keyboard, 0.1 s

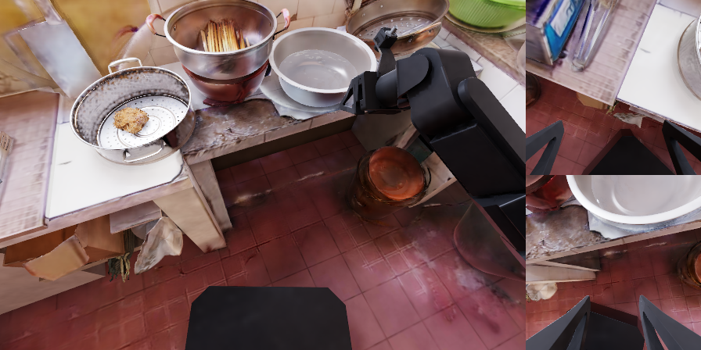R 195 353 378, -30 82 48, 95 21 22, 49. L -472 330 151, -36 85 39, 74 1 67, 99. Base. Camera 520, 0 86 50, 100 0 0

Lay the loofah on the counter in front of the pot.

B 4 -2 -0.2
